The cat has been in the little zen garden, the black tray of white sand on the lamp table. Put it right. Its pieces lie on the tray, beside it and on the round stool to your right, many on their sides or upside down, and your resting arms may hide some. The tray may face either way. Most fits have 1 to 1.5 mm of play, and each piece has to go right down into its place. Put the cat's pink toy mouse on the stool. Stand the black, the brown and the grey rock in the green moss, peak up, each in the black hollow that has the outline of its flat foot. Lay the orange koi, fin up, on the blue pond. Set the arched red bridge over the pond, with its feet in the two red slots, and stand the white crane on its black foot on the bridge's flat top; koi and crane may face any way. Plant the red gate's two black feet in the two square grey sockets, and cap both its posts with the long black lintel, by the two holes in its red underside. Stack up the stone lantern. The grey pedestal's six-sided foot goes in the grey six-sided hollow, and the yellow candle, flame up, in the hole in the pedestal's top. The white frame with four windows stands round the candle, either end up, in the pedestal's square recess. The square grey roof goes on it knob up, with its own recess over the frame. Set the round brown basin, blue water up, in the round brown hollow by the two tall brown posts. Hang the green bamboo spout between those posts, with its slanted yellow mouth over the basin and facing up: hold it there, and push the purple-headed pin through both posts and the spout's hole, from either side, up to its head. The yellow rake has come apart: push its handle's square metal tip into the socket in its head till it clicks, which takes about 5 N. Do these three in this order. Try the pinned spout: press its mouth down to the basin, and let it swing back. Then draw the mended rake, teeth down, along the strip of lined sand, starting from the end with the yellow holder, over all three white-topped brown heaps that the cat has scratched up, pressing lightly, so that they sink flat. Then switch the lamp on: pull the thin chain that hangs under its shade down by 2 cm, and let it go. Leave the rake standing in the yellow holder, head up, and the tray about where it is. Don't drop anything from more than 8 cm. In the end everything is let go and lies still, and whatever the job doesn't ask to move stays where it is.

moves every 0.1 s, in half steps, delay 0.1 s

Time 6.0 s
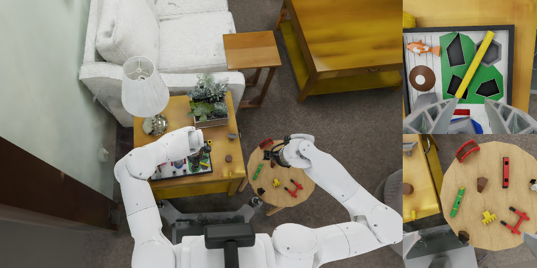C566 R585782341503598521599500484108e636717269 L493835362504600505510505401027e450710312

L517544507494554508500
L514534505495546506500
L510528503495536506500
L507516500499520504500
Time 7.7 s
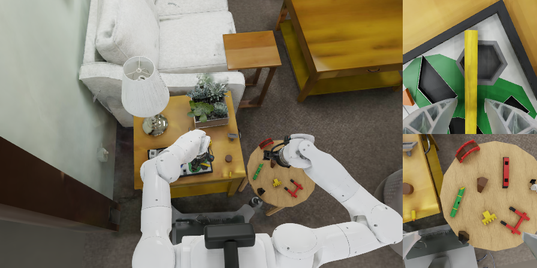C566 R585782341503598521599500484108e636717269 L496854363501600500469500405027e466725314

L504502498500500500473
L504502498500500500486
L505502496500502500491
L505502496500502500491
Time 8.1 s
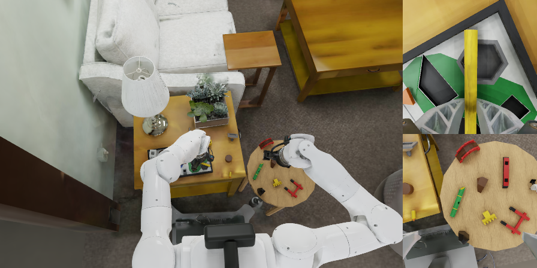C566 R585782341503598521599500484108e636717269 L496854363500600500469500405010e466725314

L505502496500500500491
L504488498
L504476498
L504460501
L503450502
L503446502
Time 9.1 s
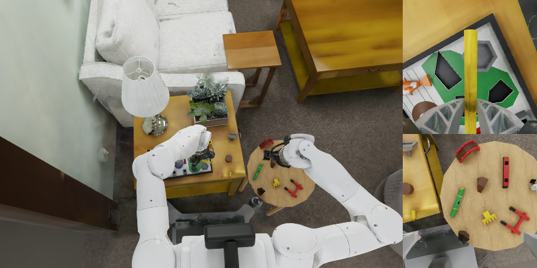C566 R585782341503598521599500484108e636717269 L496841364500600501468501405010e462714315

L504502495
L502502497
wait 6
L490480497500508500491
L481460496500514500491
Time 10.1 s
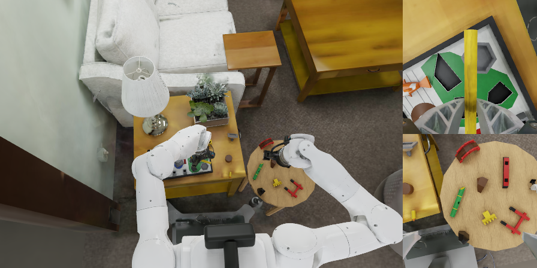C566 R585782341503598521599500484108e636717269 L497841363501600500467500405010e461714314

L442448497500524500491
L415446495500536500491
L387458489502540501491
L382468485502540501491
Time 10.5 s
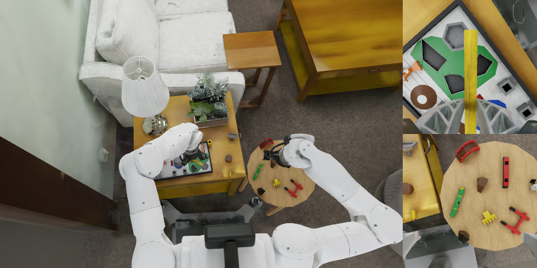C566 R585782341503598521599500484108e636717269 L487833361501600500451500413010e454706313

L377484482500540500491e420474466
L377490485500540500491e424486464
L378502480500540500491
L380508481500540500491
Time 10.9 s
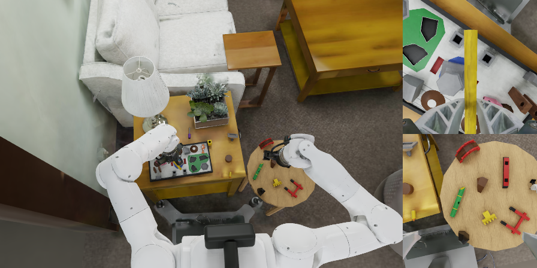C566 R585782341503598521599500484108e636717269 L461830358500600500424500436010e438699306

L379518479500540500491
L379524483500540500491
L385540480499538502491
L393554481499538502491e461550479
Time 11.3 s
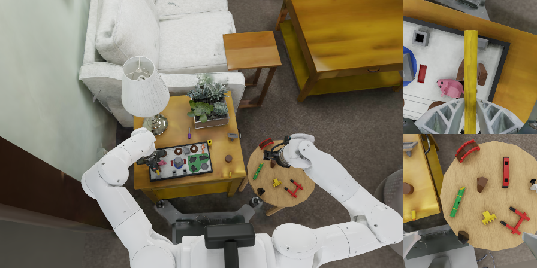C566 R585782341503598521599500484108e636717269 L437834355500600501407501463010e429701301

L418566480497538500491e474560488
L440570483498534499491
L469562488498526499491
L483552490497518500491
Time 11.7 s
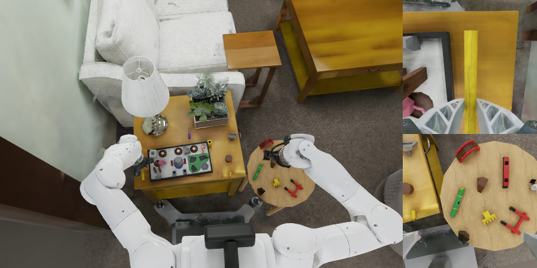C566 R585782341503598521599500484108e636717269 L422846352500600501401500490010e425711299

L497538498499510502491
L498528499
L501522498
L502518501
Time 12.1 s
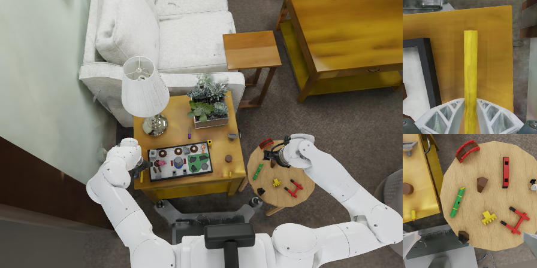C566 R585782341503598521599500484108e636717269 L421853351499600500400499496010e427717301

L502516501
L503512502
L504508501
L503502502
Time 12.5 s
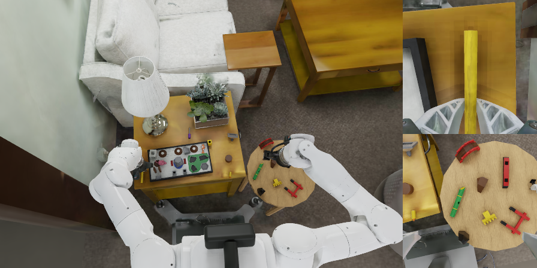C566 R585782341503598521599500484108e636717269 L421855351499600500400499496010e428719301

hold
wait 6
L503506500
L503514500
L503514500
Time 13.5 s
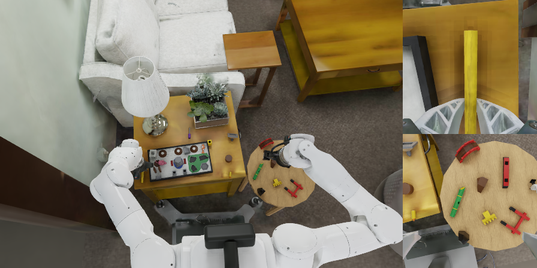C566 R585782341503598521599500484108e636717269 L421856352500600500400500496010e428720301

L500510500
L500506500501498498514
L500502500501500498507
hold
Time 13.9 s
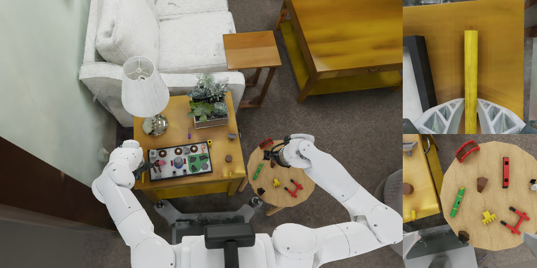C566 R585782341503598521599500484108e636717269 L422858352500600500400500496015e429721302

hold
hold
hold
hold
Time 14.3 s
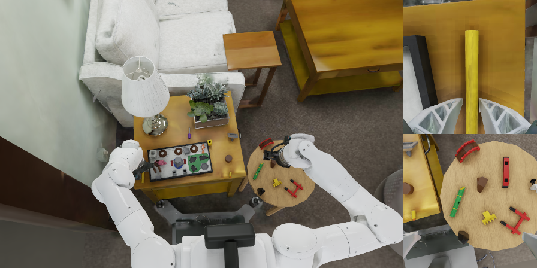C566 R585782341503598521599500484108e636717269 L422858352500600500400500496017e429721302

L500490500
L500480500
L497464500
L497454500
